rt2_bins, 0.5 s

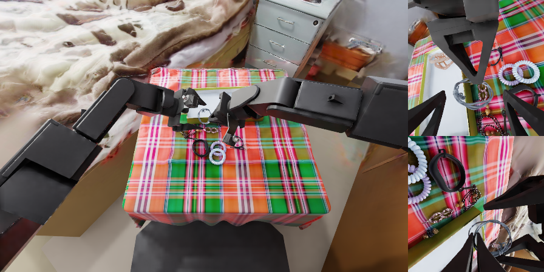R 547 0 109, 20 65 -73, 7 74 67, 4. L 552 34 116, 12 -81 -57, -92 12 -37, 74. Base. Camera 217 25 568, 50 0 -86, 0 -100 0

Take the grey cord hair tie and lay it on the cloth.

0 128 128 128 128 128 128 255 129 120 123 128 128 128 67 128 128 128
